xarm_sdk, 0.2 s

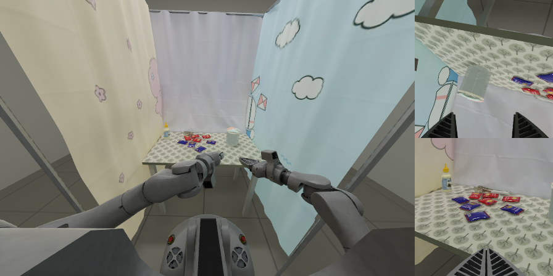R 303 -185 178, 84 46 -29, 48 -88 0, 0. L 282 -35 224, 87 -33 -37, 21 92 -32, 62. Base. Camera -238 28 588, 89 -2 -45, -1 -100 2
right.set_servo_cartesian([303.4, -185.2, 177.5, -179.1, -72.9, 27.7])
right.set_gripper_position(0)
left.set_servo_cartesian([281.9, -35.3, 224.4, -139.3, 60.9, -155.9])
left.set_gripper_position(437)
base.move(0.0, 0.0, 0.0)

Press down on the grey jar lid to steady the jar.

right.set_servo_cartesian([303.5, -185.0, 177.5, -179.1, -72.9, 27.7])
left.set_servo_cartesian([282.1, -35.2, 224.5, -139.2, 60.9, -155.8])
left.set_gripper_position(443)
base.move(9.6, 0.2, -0.3)
